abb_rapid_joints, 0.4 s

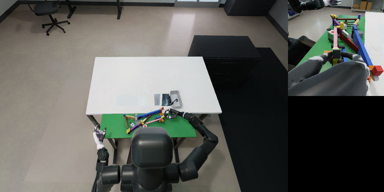R joints -49 -52 62 21 42 -15 24, 459 -175 111, -26 89 -37, 96 28 -1, 13, tips 3 95 165, 2 129 184, -10 96 122, -27 101 119, -48 106 117. L joints 13 25 3 -25 -37 -5 28, 360 342 168, 77 -49 41, 55 83 -3, 55, tips -5 91 166, -4 161 173, 7 110 114, 24 113 115, 42 111 114. Camera -88 40 1249, 56 -3 -83, -4 -100 1
T_ROB_R: MoveAbsJ [-49.0,-51.7,62.4,21.0,41.5,-14.8,23.7], vmax, fine, tool0;
T_ROB_R: g_MoveTo 13.4;
T_ROB_R: Set_thumb [2.5,94.5,165.1];
T_ROB_R: Set_index [1.5,129.5,183.5];
T_ROB_R: Set_middle [-10.4,95.9,121.6];
T_ROB_R: Set_ring [-27.3,101.2,119.3];
T_ROB_R: Set_little [-47.8,105.9,117.5];
T_ROB_L: MoveAbsJ [13.2,25.2,2.6,-25.0,-37.0,-4.7,28.0], vmax, fine, tool0;
T_ROB_L: g_MoveTo 54.9;
T_ROB_L: Set_thumb [-5.2,90.5,166.2];
T_ROB_L: Set_index [-3.8,160.6,173.2];
T_ROB_L: Set_middle [6.6,109.7,114.2];
T_ROB_L: Set_ring [24.3,112.5,115.4];
T_ROB_L: Set_little [42.3,110.6,113.6];

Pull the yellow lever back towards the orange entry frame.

T_ROB_R: MoveAbsJ [-47.9,-51.0,60.0,21.2,40.6,-14.3,24.4], vmax, fine, tool0;
T_ROB_R: g_MoveTo 0.0;
T_ROB_L: g_MoveTo 56.6;
T_ROB_L: Set_thumb [-5.2,90.6,166.2];
T_ROB_L: Set_index [-3.7,160.3,173.2];
